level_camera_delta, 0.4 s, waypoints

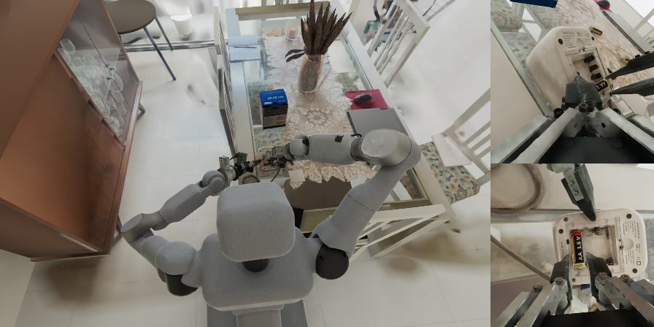R 100 1079 673, -33 89 31, -11 -37 92, 20. L 48 1086 694, 70 38 61, 71 -47 -53, 0. Camera 1143, -2 85 53, 100 3 0

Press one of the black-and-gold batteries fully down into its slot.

R501503501500500500484 L500510500500500500500
